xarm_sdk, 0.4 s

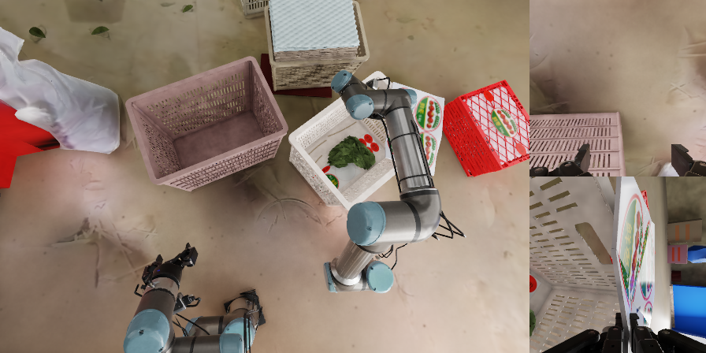R 565 -577 332, -51 -73 -47, -26 -39 88, 9. L 372 361 420, 46 2 -89, -3 100 1, 88. Camera 354 81 1186, 19 -9 -98, -35 -94 2
right.set_servo_cartesian([565.1, -576.5, 331.7, 117.8, 0.4, -34.7])
right.set_gripper_position(87)
left.set_servo_cartesian([372.2, 360.9, 420.1, 179.4, 27.6, -178.7])
left.set_gripper_position(850)

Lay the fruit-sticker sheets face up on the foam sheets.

right.set_servo_cartesian([566.2, -575.5, 354.4, 118.0, 0.1, -34.7])
right.set_gripper_position(1)
